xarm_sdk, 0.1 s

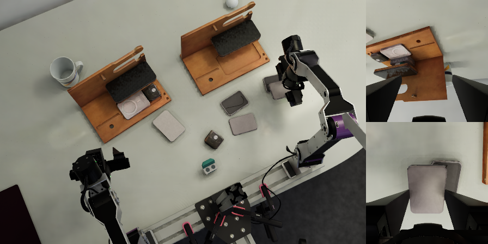R 251 -369 55, 2 -1 -100, 98 -18 2, 59. L 285 268 187, 67 -15 -72, 23 97 1, 74. Camera -22 148 1407, 23 -11 -97, -44 -90 0
right.set_servo_cartesian([251.1, -368.8, 54.7, 179.0, 0.4, 79.9])
right.set_gripper_position(564)
left.set_servo_cartesian([285.0, 268.1, 186.9, 179.3, 43.8, 166.1])
left.set_gripper_position(708)

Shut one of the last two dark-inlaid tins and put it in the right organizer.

right.set_servo_cartesian([287.2, -373.3, 49.6, 179.4, 0.3, 77.5])
right.set_gripper_position(172)
left.set_servo_cartesian([266.4, 287.9, 172.0, 179.8, 45.1, 169.4])
left.set_gripper_position(719)
